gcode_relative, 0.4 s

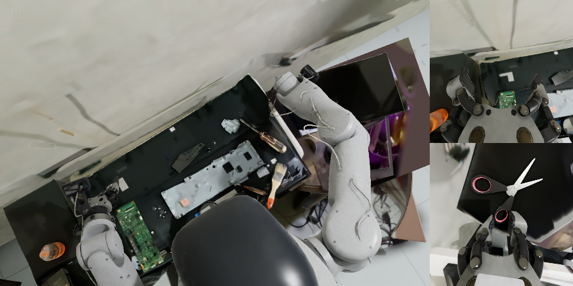R 448 -529 -80, 7 -33 -94, -98 -22 0, 30. L 453 255 176, 79 -10 -60, -12 -99 0, 121. Camera 172 -7 1251, 20 -11 -97, -49 -87 0

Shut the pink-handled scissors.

T1 G91 G1 X-13.3 Y-4.3 Z9.4 A0.3 B0.2 C9.1 S0.0
T2 G91 G1 X-9.6 Y-33.5 Z6.2 A-11.8 B5.0 C-5.4 S109.1
